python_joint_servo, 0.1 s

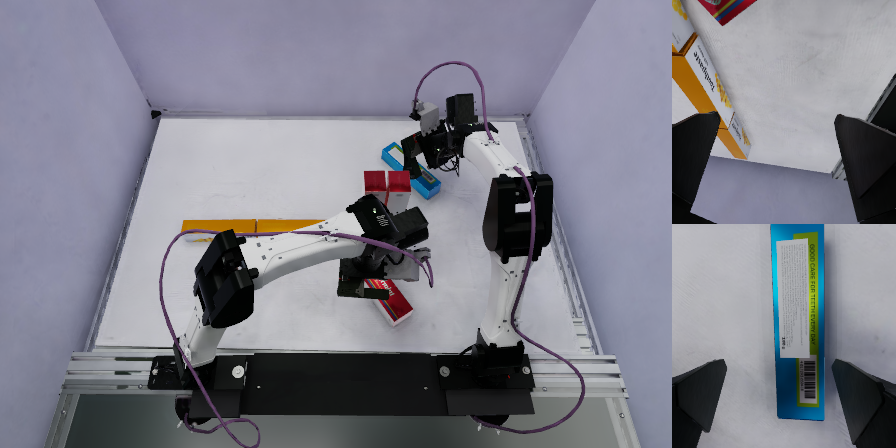R joints 4 126 102 -33 -26 -22, 517 -206 90, 46 48 -75, 60 -79 -14, 91. L joints -66 115 106 -78 -9 28, 190 -8 148, 15 5 -99, -99 7 -15, 91. Camera -160 6 960, 49 1 -87, 0 -100 -1
right.servo_j([0.068, 2.201, 1.782, -0.572, -0.461, -0.382])
right.gripper.move(0.091)
left.servo_j([-1.150, 2.010, 1.848, -1.356, -0.152, 0.493])
left.gripper.move(0.091)

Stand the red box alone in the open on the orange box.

right.servo_j([0.072, 2.168, 1.719, -0.427, -0.413, -0.432])
left.servo_j([-1.166, 2.133, 2.014, -1.399, -0.064, 0.976])
